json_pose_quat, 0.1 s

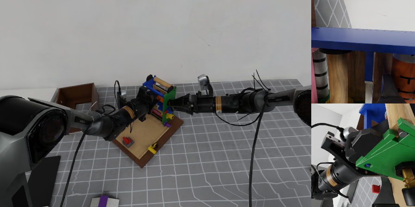R 407 -18 134, 19 95 -23, 34 -29 -90, 41. L 455 51 132, 74 -65 -19, 14 -12 98, 28. Camera 11 38 597, 66 2 -75, 0 -100 -3
{"right": {"position": [0.407, -0.018, 0.134], "rotation": [0.593, -0.781, -0.078, -0.181], "gripper": 0.041}, "left": {"position": [0.455, 0.051, 0.132], "rotation": [0.582, 0.701, 0.319, 0.262], "gripper": 0.028}}

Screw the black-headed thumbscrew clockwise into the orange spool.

{"right": {"gripper": 0.042}, "left": {"gripper": 0.000}}
